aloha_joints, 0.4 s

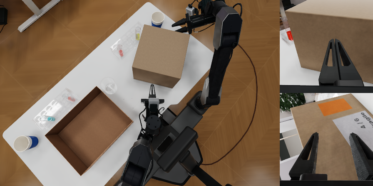R joints -43 129 -103 62 69 5, 387 -480 143, 61 69 -39, -34 -21 -92, 45. L joints -69 129 -53 -79 22 2, 254 -149 169, 67 -74 1, -74 -67 0, 0. Camera 169 26 878, 15 -15 -98, -72 -69 0
[-1.205, 2.244, -0.922, -1.380, 0.379, 0.038, 0.00, -0.750, 2.257, -1.793, 1.091, 1.210, 0.085, 0.47]

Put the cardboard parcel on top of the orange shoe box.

[-1.198, 2.302, -0.996, -1.373, 0.367, 0.039, 0.00, -0.701, 2.245, -1.763, 1.036, 1.210, 0.143, 0.46]
